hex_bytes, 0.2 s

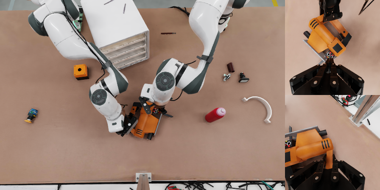R -76 963 143, 30 93 -22, -60 1 -80, 25. L 76 904 255, -1 100 2, -46 -2 89, 10. Camera 1010, -1 94 34, 100 1 0

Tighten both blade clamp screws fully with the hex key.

800800800800800800FFF8057F68008087FDC8CFEE
